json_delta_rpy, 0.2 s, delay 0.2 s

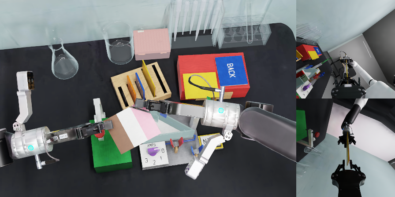R 436 34 323, 17 98 5, -46 4 89, 21. L 398 110 299, 15 -98 12, -46 4 89, 4. Camera 96 35 1084, 42 -2 -91, -4 -100 0

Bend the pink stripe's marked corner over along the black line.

{"right": {"position": {"x": 0.8, "y": -0.1, "z": -0.3}, "rotation": {"roll": 0.0, "pitch": 0.1, "yaw": -0.3}, "grip": 0.00}, "left": {"grip": 0.00}}
